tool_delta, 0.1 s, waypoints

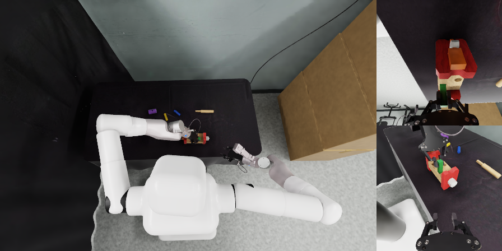R 233 1107 236, -71 57 41, 49 -1 87, 33. L 68 1098 315, 49 87 1, -1 0 100, 14. Camera 1189, 1 94 35, 100 -1 0

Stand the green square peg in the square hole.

R536511521500499499501 L500501503500501502486
